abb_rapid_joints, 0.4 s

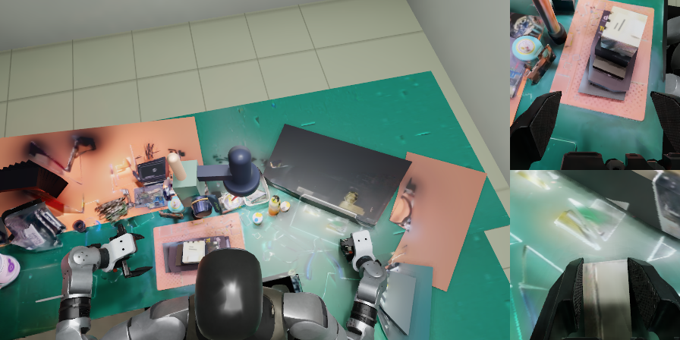R joints 20 -35 -32 -10 20 33 42, 204 -329 14, 74 13 -66, 18 -98 0, 37. L joints 47 78 49 -12 -42 5 -79, 163 246 136, 23 -65 -72, -94 -35 2, 81. Camera -19 -32 1066, 40 -2 -91, -3 -100 1
T_ROB_R: MoveAbsJ [19.9,-34.9,-32.3,-9.6,20.0,32.9,41.9], vmax, fine, tool0;
T_ROB_R: g_MoveTo 37.1;
T_ROB_L: MoveAbsJ [46.9,78.0,48.8,-11.6,-42.2,4.5,-78.6], vmax, fine, tool0;
T_ROB_L: g_MoveTo 80.8;

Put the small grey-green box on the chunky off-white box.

T_ROB_R: MoveAbsJ [21.2,-37.6,-36.6,-17.3,24.0,42.2,42.1], vmax, fine, tool0;
T_ROB_R: g_MoveTo 11.9;
T_ROB_L: g_MoveTo 81.9;
